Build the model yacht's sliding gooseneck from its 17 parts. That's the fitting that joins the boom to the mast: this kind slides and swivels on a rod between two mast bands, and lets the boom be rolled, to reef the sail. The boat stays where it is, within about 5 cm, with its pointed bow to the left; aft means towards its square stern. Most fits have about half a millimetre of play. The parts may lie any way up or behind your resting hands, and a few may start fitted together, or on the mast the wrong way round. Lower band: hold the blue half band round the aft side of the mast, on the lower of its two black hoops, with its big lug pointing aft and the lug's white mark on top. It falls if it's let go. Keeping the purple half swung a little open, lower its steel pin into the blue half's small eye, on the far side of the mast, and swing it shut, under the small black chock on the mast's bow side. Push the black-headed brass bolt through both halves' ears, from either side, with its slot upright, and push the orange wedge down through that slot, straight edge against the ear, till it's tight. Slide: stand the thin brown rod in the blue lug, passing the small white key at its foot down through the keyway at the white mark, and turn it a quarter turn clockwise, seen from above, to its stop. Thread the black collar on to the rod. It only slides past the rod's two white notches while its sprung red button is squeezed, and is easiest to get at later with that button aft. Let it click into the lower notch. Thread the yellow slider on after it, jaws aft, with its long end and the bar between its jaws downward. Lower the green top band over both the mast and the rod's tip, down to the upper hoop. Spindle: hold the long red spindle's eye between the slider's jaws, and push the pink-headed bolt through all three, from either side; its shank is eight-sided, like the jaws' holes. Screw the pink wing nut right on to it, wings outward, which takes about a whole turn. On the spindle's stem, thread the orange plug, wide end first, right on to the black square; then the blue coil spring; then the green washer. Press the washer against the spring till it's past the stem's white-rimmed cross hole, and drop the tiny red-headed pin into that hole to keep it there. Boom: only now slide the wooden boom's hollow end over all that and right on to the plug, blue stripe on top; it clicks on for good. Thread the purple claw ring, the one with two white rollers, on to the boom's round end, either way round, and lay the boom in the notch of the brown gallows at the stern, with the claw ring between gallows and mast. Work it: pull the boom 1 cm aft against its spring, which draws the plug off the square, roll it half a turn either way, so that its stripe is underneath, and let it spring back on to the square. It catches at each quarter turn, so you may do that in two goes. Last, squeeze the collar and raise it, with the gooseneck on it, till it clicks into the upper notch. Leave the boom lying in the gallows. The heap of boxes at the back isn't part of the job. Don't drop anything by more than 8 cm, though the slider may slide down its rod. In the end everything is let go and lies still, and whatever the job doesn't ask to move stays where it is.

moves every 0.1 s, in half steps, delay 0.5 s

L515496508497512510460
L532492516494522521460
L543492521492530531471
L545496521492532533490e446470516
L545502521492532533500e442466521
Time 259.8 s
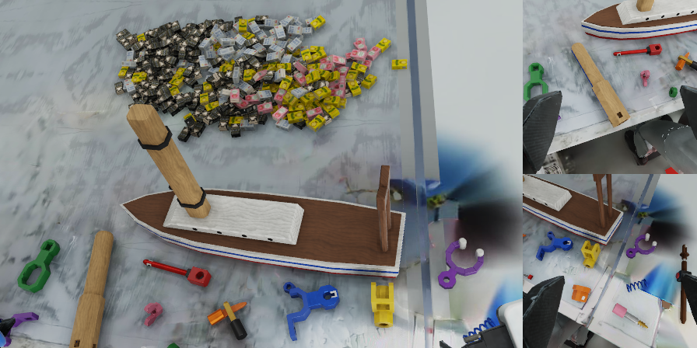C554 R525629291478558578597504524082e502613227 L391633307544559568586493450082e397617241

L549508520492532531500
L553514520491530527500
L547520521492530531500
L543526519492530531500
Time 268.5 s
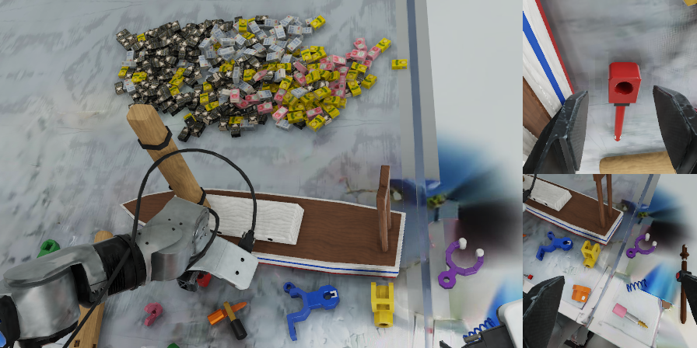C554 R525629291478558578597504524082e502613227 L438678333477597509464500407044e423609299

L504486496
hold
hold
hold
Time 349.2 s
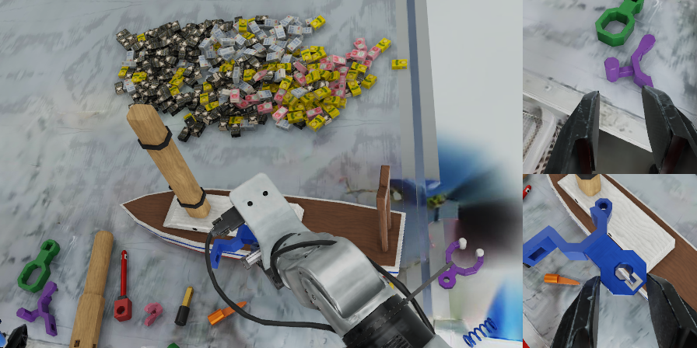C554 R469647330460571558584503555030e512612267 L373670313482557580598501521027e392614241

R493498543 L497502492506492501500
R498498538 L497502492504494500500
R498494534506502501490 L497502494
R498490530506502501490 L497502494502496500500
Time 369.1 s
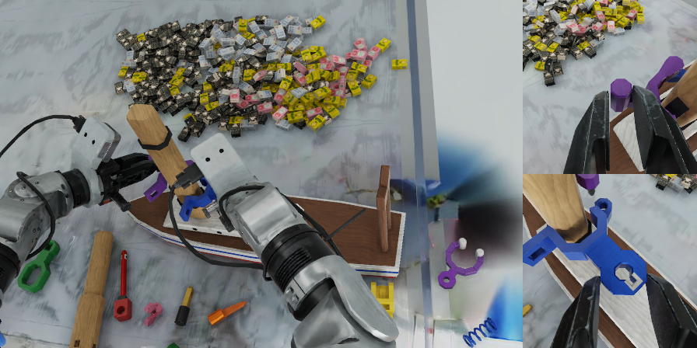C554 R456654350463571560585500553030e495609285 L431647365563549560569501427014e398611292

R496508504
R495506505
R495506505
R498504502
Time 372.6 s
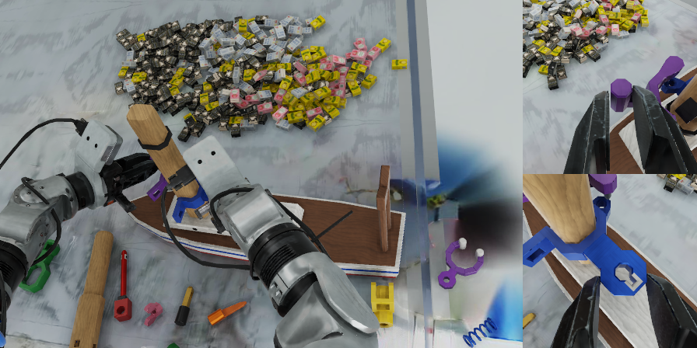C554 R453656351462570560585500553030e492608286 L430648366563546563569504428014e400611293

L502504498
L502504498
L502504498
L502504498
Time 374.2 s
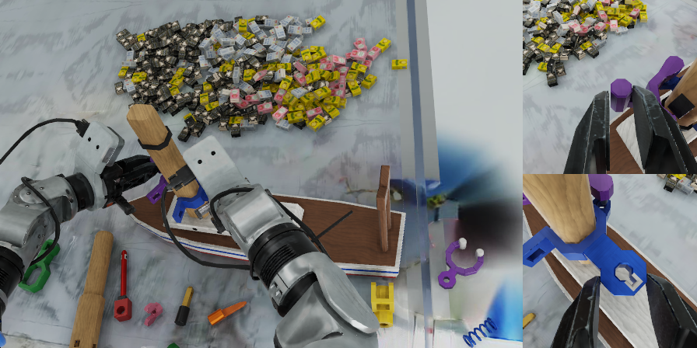C554 R453656351462570560585500553030e492608286 L431648365561549562569505428014e398611291

hold
hold
hold
L498500498
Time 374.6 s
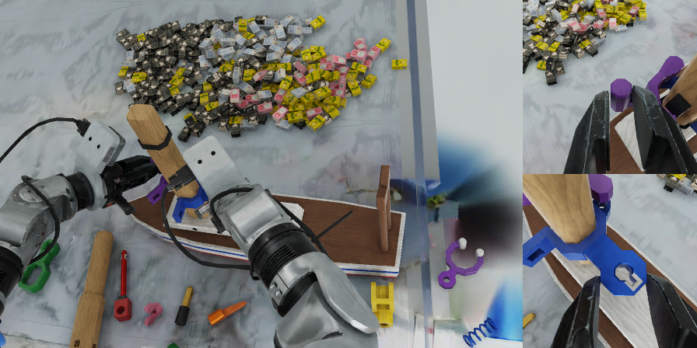C554 R453656351462570560585500553030e492608286 L431648365561550562569505428014e398611291

L498504496
L498506496
L500508498
L500512496
L498512496
L500514496
L500518496
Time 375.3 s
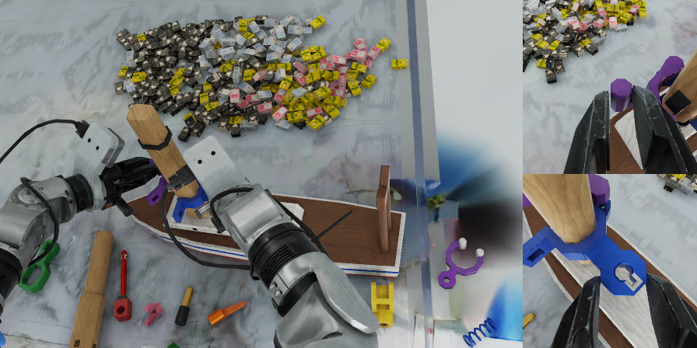C554 R453656351462570560585500553030e492608286 L430648364561550562569505428014e398612290

L499520494
L499518494
L499514494
L499512494
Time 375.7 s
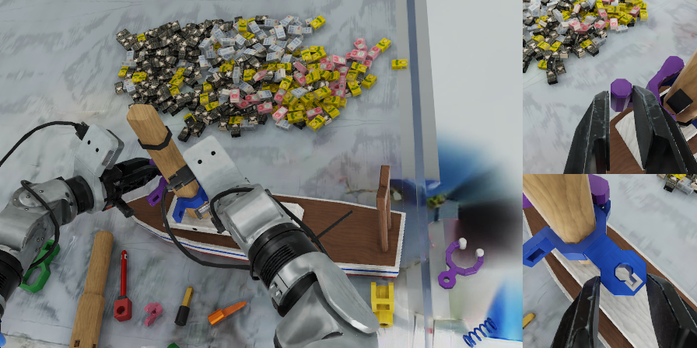C554 R453656351462570560585500553030e492608286 L430649364561548563569506428014e398612290

L499512494
L499510494
L499510494
L499510494
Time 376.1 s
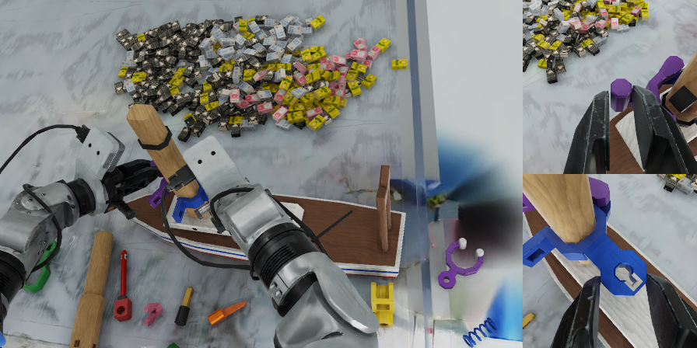C554 R453656351462570560585500553030e492608286 L430650364561548563570505429014e399612290

L499510494
L499510494
L499510494
L499510494
L500500500500500500490
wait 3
L502504502498500500490
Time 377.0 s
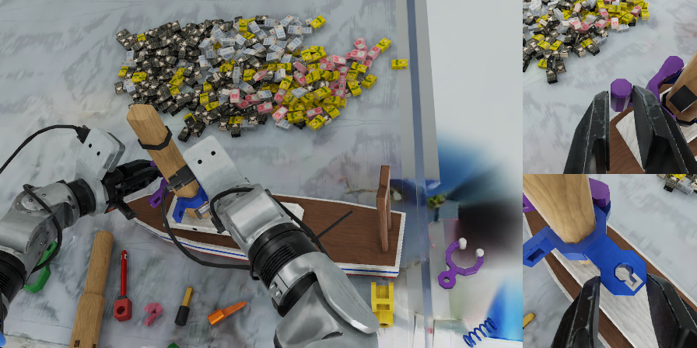C554 R453656351462570560585500553030e492608286 L430650364561548563570506428014e399612290

L503506506496500502490
L502506504
L502506504
L502506504
L502508504
L502506502
L500500500
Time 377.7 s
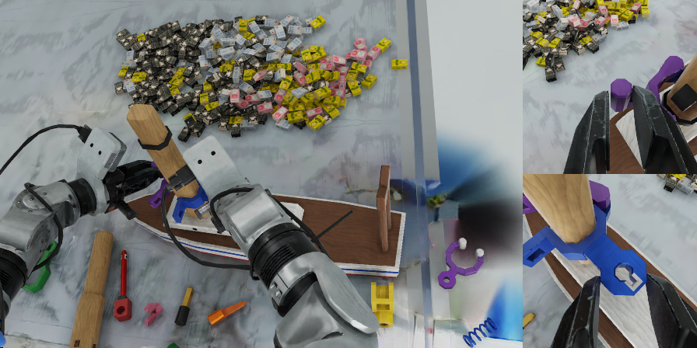C554 R453656351462570560585500553030e492608286 L430651365561549562570505428014e399612291

L500500500500500500490
hold
hold
hold
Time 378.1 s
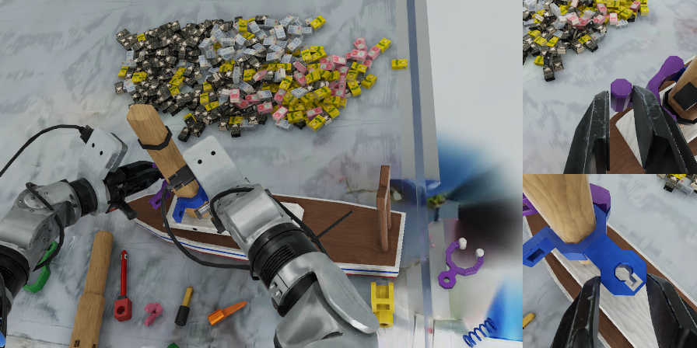C554 R453656351462570560585500553030e492608286 L430652365561549562569505428014e400612292

hold
L500500498500490500490
L499500494498482500490
L501498490498476500490
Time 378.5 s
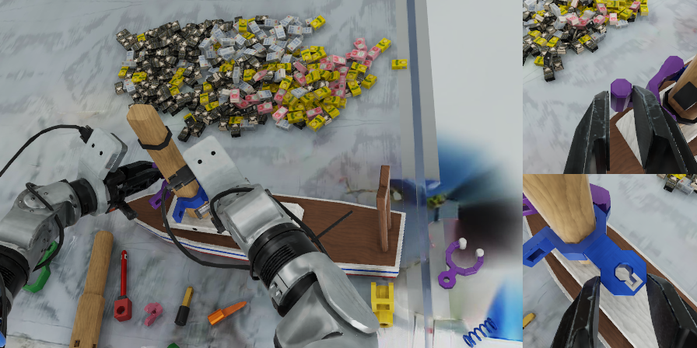C554 R453656351462570560585500553030e492608286 L430652365561549562569505428014e400612292

L501500494496482500490
L501500494498482500490
L503500492498480498490
L503500490500476498490
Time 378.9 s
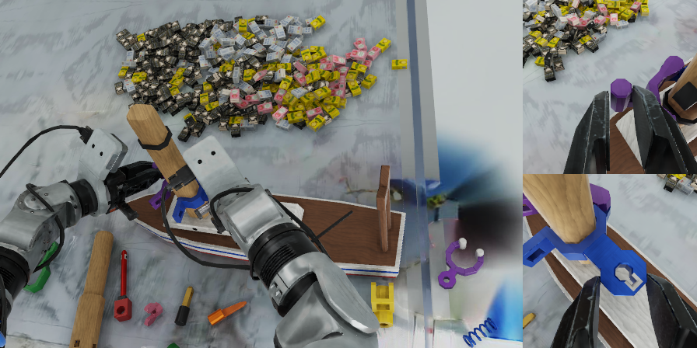C554 R453656351462570560585500553030e492608286 L430651364560549563570505429014e400612291

L503498492500480498490
L503498492500480498490
L503498490500478498490
L505498489502476498490
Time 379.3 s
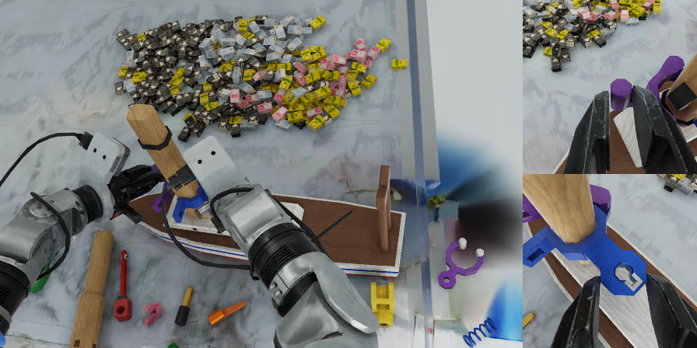C554 R453656351462570560585500553030e492608286 L430651363552550569578505437014e398615287

L505498491502482498490
L505498491502482498490
L505498491502480498490
L507498489502476498490
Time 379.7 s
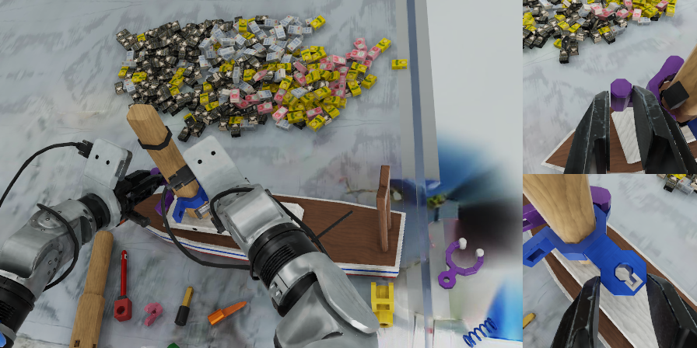C554 R453656351462570560585500553030e492608286 L430652362543550575585505447014e399617283

L507496491500482498490
L507496491502482498490
L509496489502480498490
L509496489502476498490
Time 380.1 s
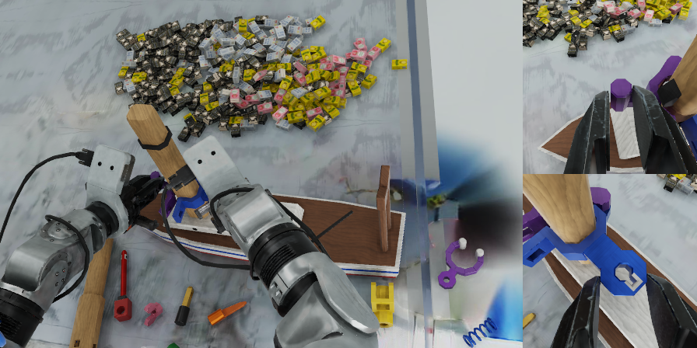C554 R453656351462570560585500553030e492608286 L430652360534549580591505458014e401619279

L509494489502484498490
L500500500500500500490
L500500500500500500490
hold
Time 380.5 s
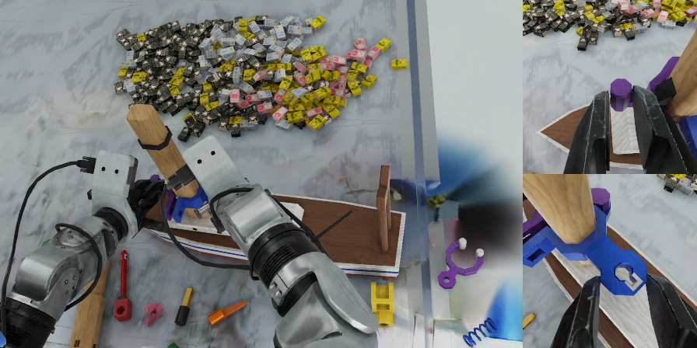C554 R453656351462570560585500553030e492608286 L430652359523549584595505470014e404621277

hold
hold
hold
L504500496502492500490
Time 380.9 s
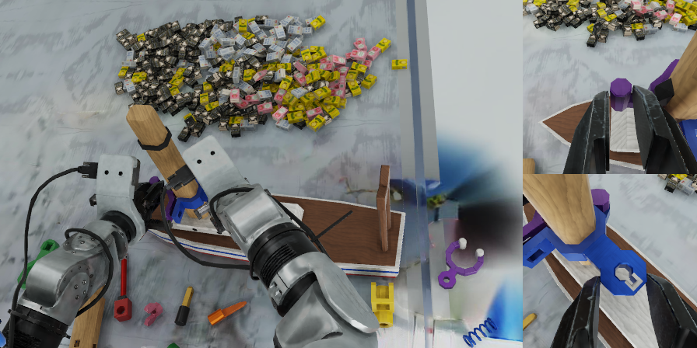C554 R453656351462570560585500553030e492608286 L429652358517549586597505478014e406623276

L507498491502484500490
L507498489502480502490
L507498489502480502490
L507498493502486502490
L505496495502492502490
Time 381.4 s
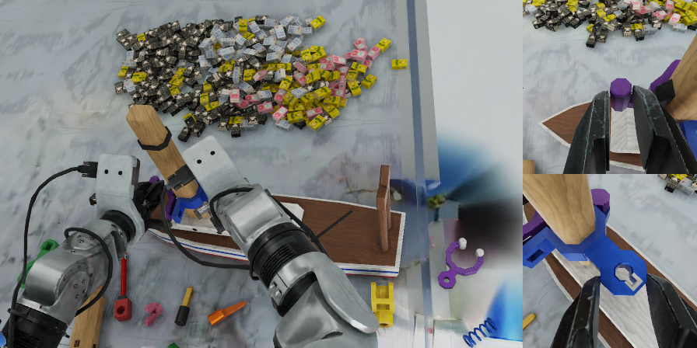C554 R453656351462570560585500553030e492608286 L429652358516549586598505479014e407623276

L500500500500500500490
hold
hold
hold
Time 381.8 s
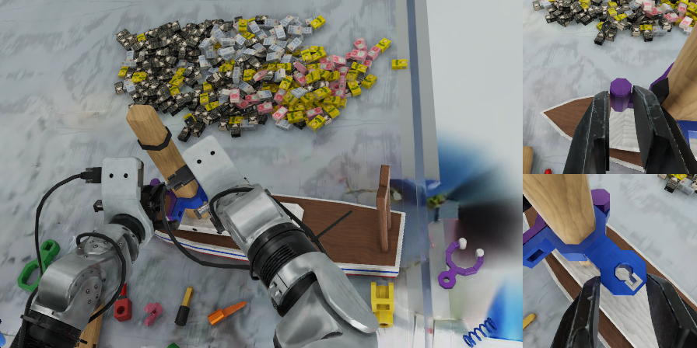C554 R453656351462570560585500553030e492608286 L430652357506548587599505490014e410624274

hold
hold
L502500498500498500514
L502500498500498500510
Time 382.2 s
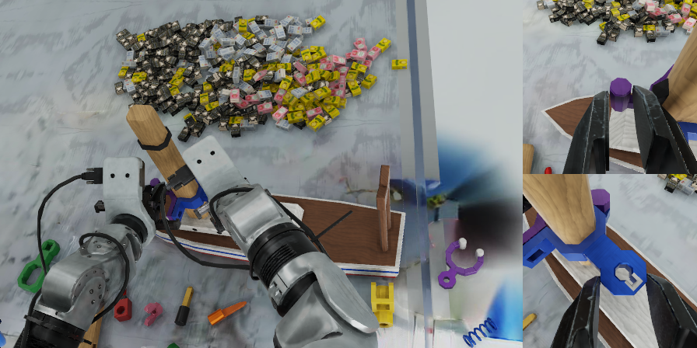C554 R453656351462570560585500553030e492608286 L430652357505548588599506491014e411624274

L502500498500500500507
L506496501
L506494501
L504494502
L504494504
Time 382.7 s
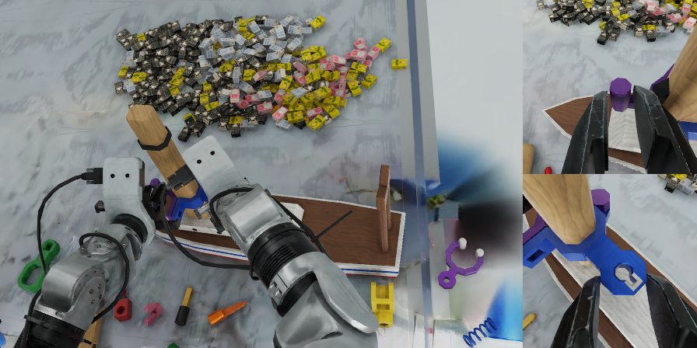C554 R453656351462570560585500553030e492608286 L429652357505549587599506492019e411624274

L504494504
L504494504
L504494504
L504494504
L504494502
L504494502
L504494502
L504494502
L504494502
L504494502
L504494502
L502496502
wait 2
L502486480
L501476460
L494470452509508505500
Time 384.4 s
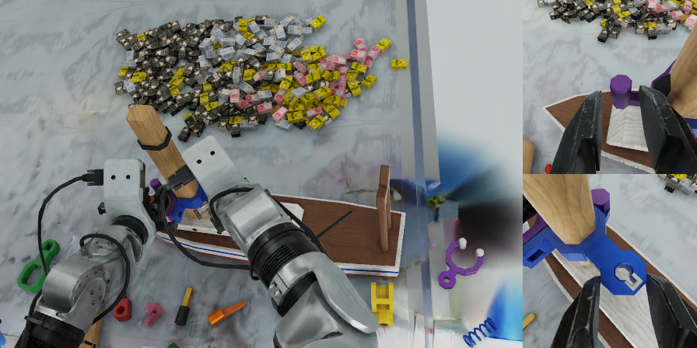C554 R453656351462570560585500553030e492608286 L429652357504549587599506492023e411624273

L487472457517516508500
L482474466526524513500
L485472472532530512500
L485474476532532514500
L485478476532534514500
L483488476528534517500
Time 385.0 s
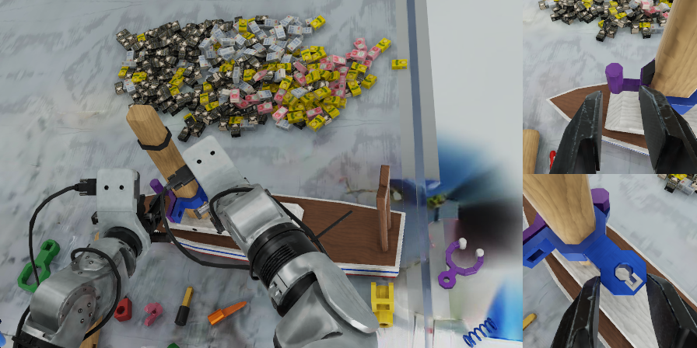C554 R453656351462570560585500553030e492608286 L429649351507547588599507489023e408624268

L481492474526534519500
L483494474524534519500
L481498472524534519500
L481500472522534520500
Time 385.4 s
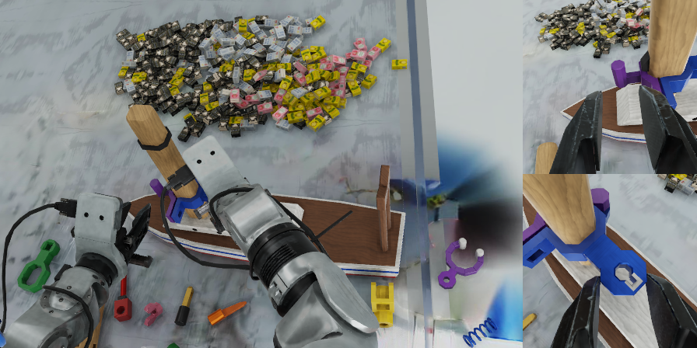C554 R453656351462570560585500553030e492608286 L427645345521533592595517473023e399622261

L477502473523532521500
L477504473521532524500
L477508473519532524500
L479508474519532526500
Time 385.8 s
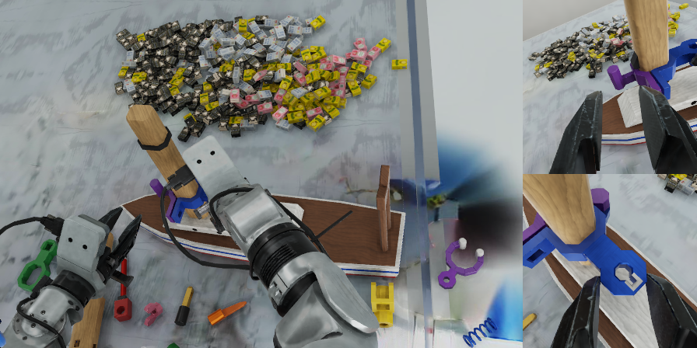C554 R453656351462570560585500553030e492608286 L425643341538521590585531457023e392618258

L479510474517532526500
L479512474515532526500
L479516472515532526500
L481518472513530529500
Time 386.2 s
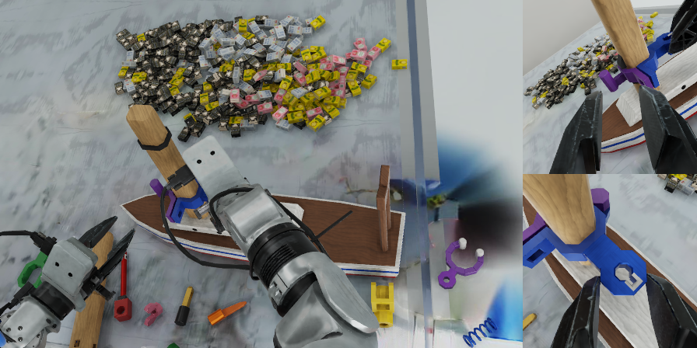C554 R453656351462570560585500553030e492608286 L424643337556514582569547445023e388616259

L481520472514530531500
L481518476512530531500
L481518478512530531500
L481520478510528531500
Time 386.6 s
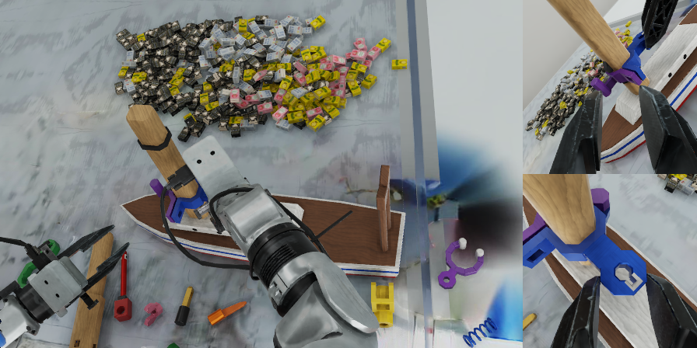C554 R453656351462570560585500553030e492608286 L424643333570514569548563438023e386614264

L483522478510526533500
L482520480512524533500
L484518484512526533500
L488514487512526533500
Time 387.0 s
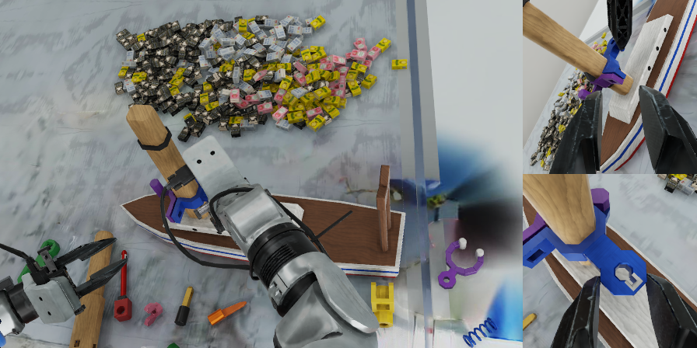C554 R453656351462570560585500553030e492608286 L424645328581521554523575437023e385612270

L490516487512526535500
L492518487512524535500
L493520491512524537500
L493518495512522537500
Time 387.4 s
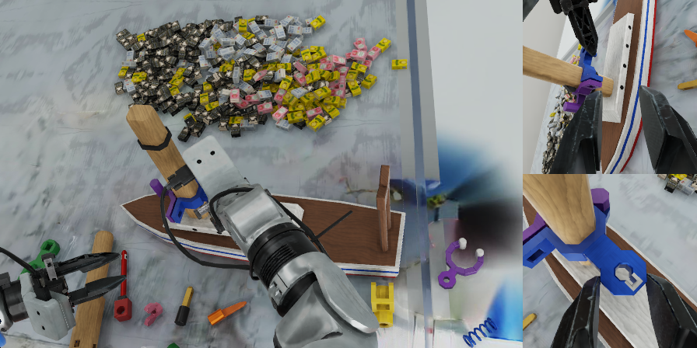C554 R453656351462570560585500553030e492608286 L423649324585534540496581441023e383609274

L493518495512522537500
L496518496512522537500
L496520496512522537500
L498518500513520539500
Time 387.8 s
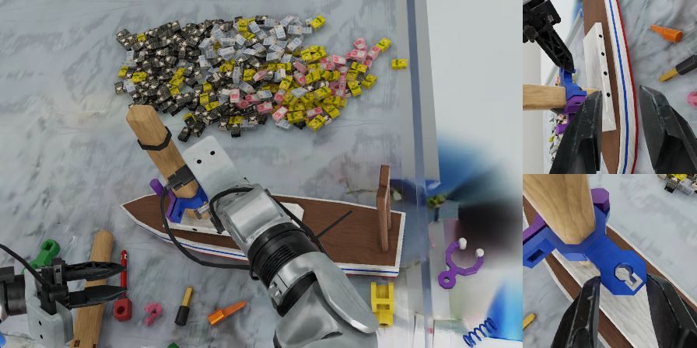C554 R453656351462570560585500553030e492608286 L424651320584548526469581450023e382607276

L498518500513518539500
L498518502515518539500
L500518504515518539500
L502520504513518539500
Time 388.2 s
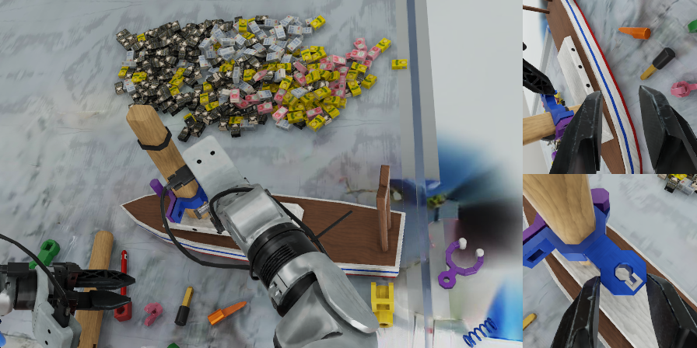C554 R453656351462570560585500553030e492608286 L425655318576564516445575463023e381606276

L506520503513518539500
L506522503513516539500
L506522503513516541500
L506522503513516541500
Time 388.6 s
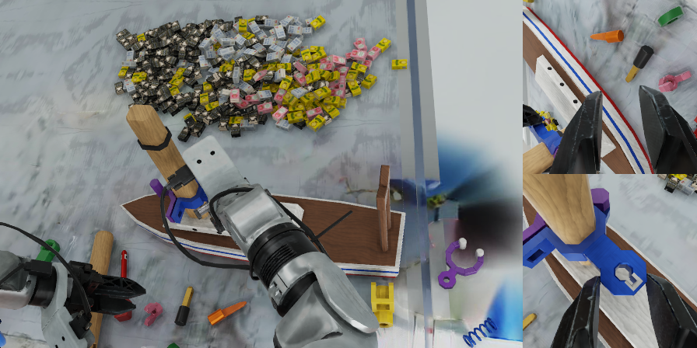C554 R453656351462570560585500553030e492608286 L426659316561579510424562478023e382606277

L506524503513516541500
L504524504511512539500
L504520504510510535500
L500516504507508529500
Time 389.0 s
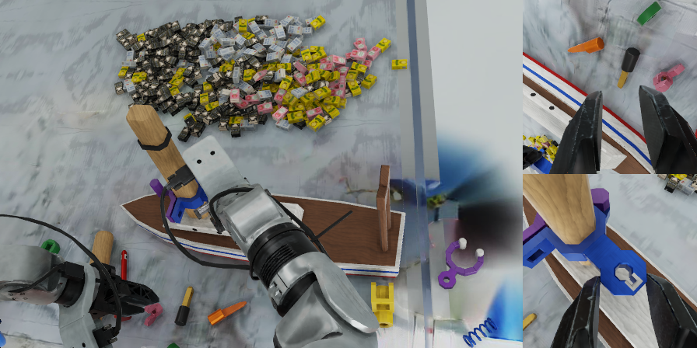C554 R453656351462570560585500553030e492608286 L429662315543590509410543494023e384608279

L496510504504502518500
L496510504504500514500
L496510504503500512500
L501510506504502514500
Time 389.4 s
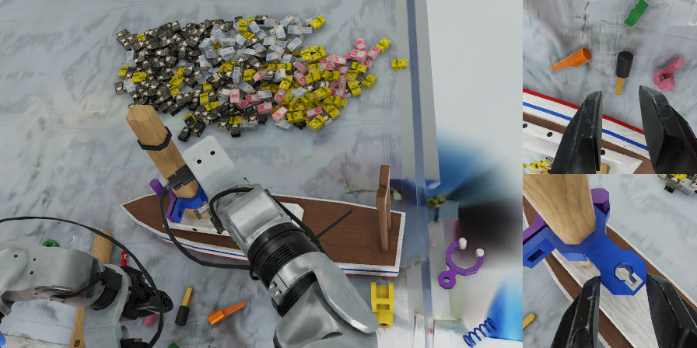C554 R453656351462570560585500553030e492608286 L432666315522597512403521508023e389611282

L497510506504500516500
L496512504504500516500
L496510504504500514500
L495508505501498508500
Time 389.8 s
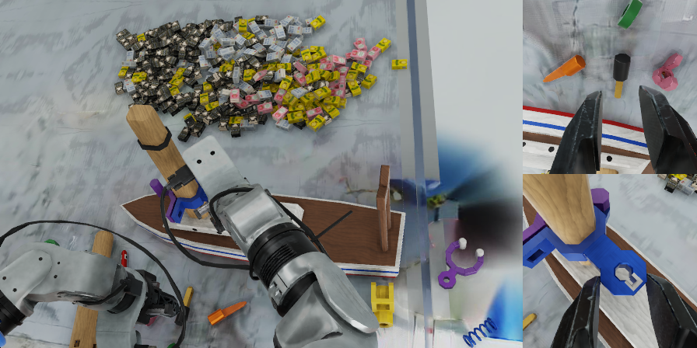C554 R453656351462570560585500553030e492608286 L433668315512598514401510514023e393613284

L493504505500496504500
L490504503500494502500
L493502505
L495502505
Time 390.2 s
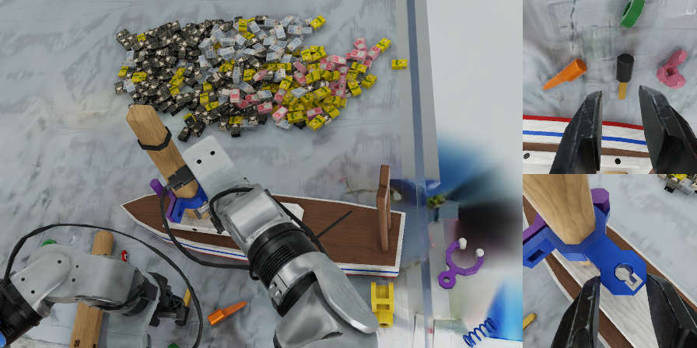C554 R453656351462570560585500553030e492608286 L434669315504598517402501518023e396614285

L494502503
L494502503
L494502503
L494502503
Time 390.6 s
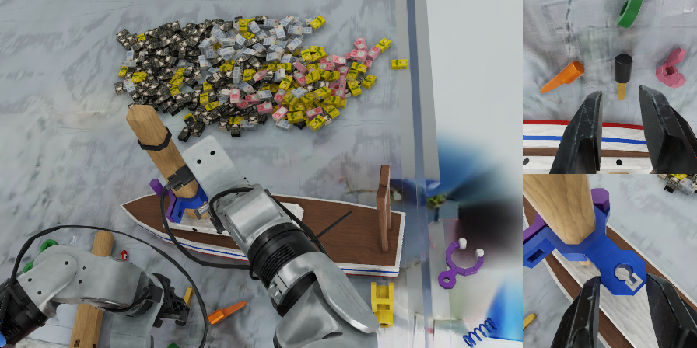C554 R453656351462570560585500553030e492608286 L434670315502598518402498519023e397615285

L496502502
L496502502
L496502502
L496502500
L496502500
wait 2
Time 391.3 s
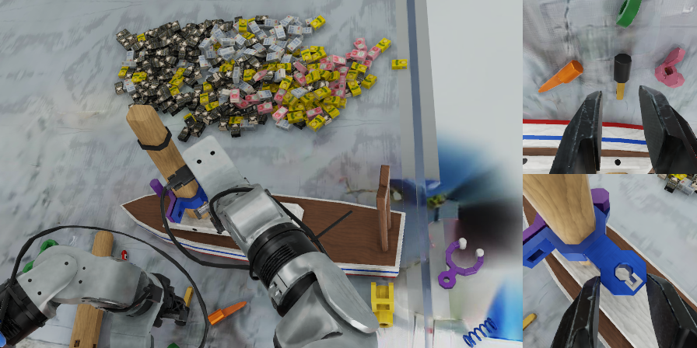C554 R453656351462570560585500553030e492608286 L434670315501598518402498518023e397615285

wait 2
L498504502498500500517
L498508502500500500517
L498510502500502498510
L502510502
L500512500
L500514500
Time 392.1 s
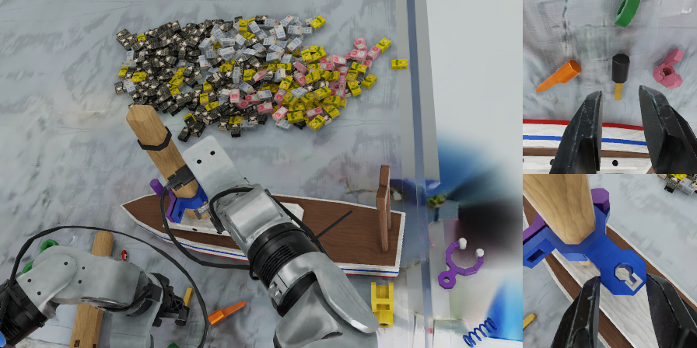C554 R453656351462570560585500553030e492608286 L434670315501598518401498517026e396615285

L502512500500504500500
L502512500
L502508502
L502508502500504500500
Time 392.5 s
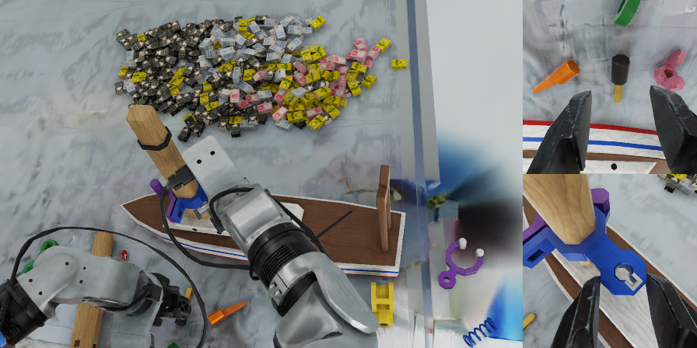C554 R453656351462570560585500553030e492608286 L433672316502598518401499517039e397615285

L502508504
L502510502
L502510502
L502512502
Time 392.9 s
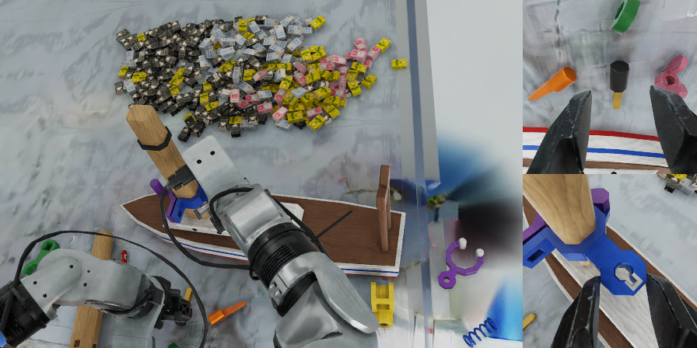C554 R453656351462570560585500553030e492608286 L433674316502598517402499518039e397615285

L502508504
L502508504
L504510502
L502512502
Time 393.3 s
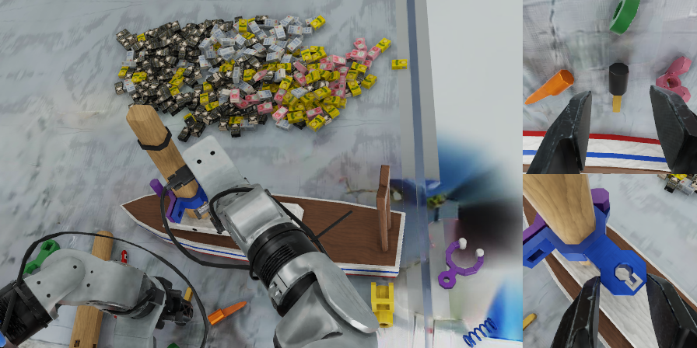C554 R453656351462570560585500553030e492608286 L433675316502598517402499519039e397615285

L502512504
L502508504
L502508502
L502510502
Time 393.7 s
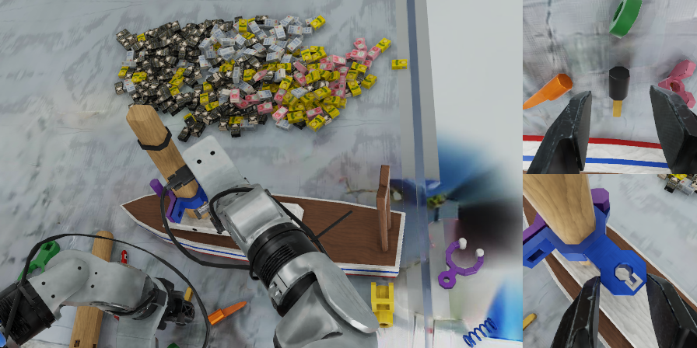C554 R453656351462570560585500553030e492608286 L433677316502598517402499519039e398615286

L504510504
L502512504
L502508504
L502506502
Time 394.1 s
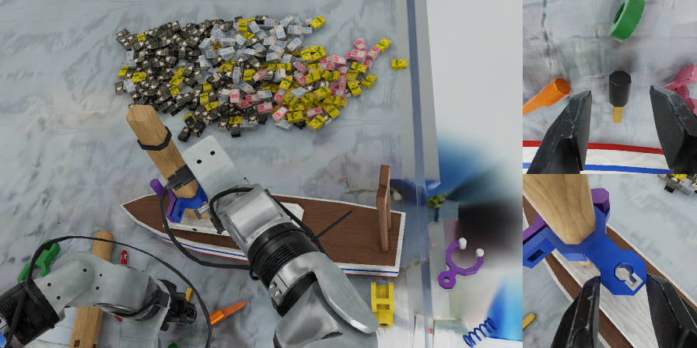C554 R453656351462570560585500553030e492608286 L433679317502598517402499519039e399615286

hold
hold
hold
hold
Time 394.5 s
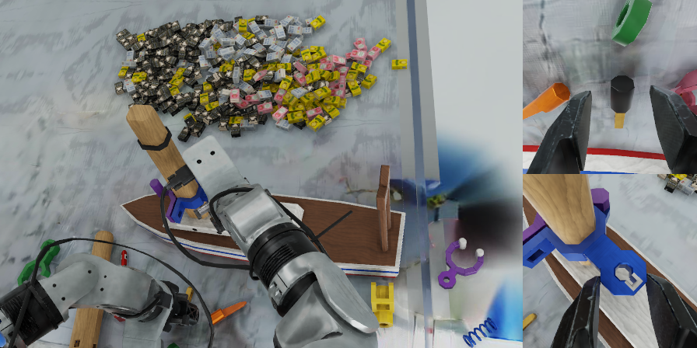C554 R453656351462570560585500553030e492608286 L433681317503599517402499519039e400616286

L502500500502502500461
L500500500502502500461
L500498500500502500474
L500498498500502498485
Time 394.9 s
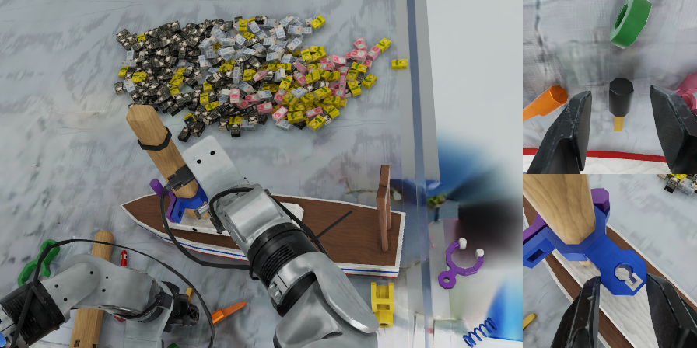C554 R453656351462570560585500553030e492608286 L433681317502599517402499519039e400616286

L500500498500502500485
L500498500500500500485
hold
hold
